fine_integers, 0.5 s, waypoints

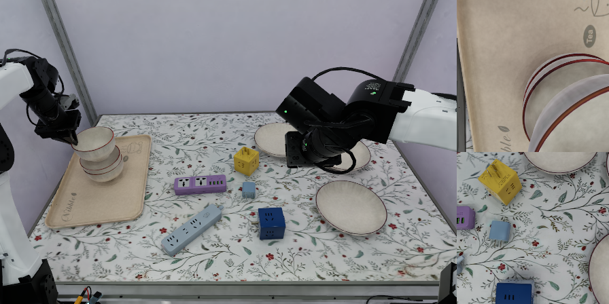R 256 -125 234, 59 12 -80, 9 -99 -8, 44. L 415 472 153, 21 -4 -98, 11 -99 6, 4. Camera -199 12 654, 75 3 -66, 1 -100 -2
25592,-12499,23417,-28805,-900,-9580,4442,41454,47182,15296,30686,1803,3170,408

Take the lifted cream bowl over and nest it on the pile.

25604,-12514,23429,-28803,-899,-9582,4354,41705,47648,15706,30596,1957,3201,0
